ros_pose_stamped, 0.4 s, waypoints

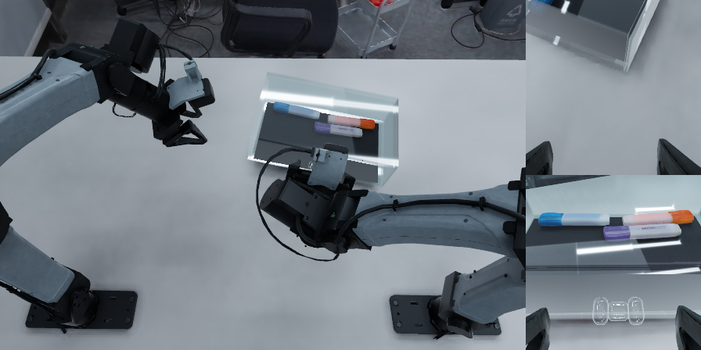R 264 -108 104, 89 -13 -44, -17 -98 -6, 80. L 332 137 156, 15 -59 -80, -97 -25 1, 66. Camera -80 3 712, 48 0 -88, 1 -100 1
right_pose: {position: {x: 0.2642, y: -0.1083, z: 0.1043}, orientation: {x: 0.845, y: -0.091, z: 0.527, w: 0.020}}
right_gripper: {position: 0.0798}
left_pose: {position: {x: 0.3321, y: 0.1371, z: 0.1558}, orientation: {x: 0.751, y: -0.578, z: 0.250, w: 0.199}}
left_gripper: {position: 0.0658}

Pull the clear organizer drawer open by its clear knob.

right_pose: {position: {x: 0.2815, y: -0.1132, z: 0.0650}, orientation: {x: 0.846, y: -0.088, z: 0.526, w: 0.027}}
right_gripper: {position: 0.0755}
left_pose: {position: {x: 0.3320, y: 0.1371, z: 0.1558}, orientation: {x: 0.751, y: -0.578, z: 0.250, w: 0.199}}
left_gripper: {position: 0.0655}
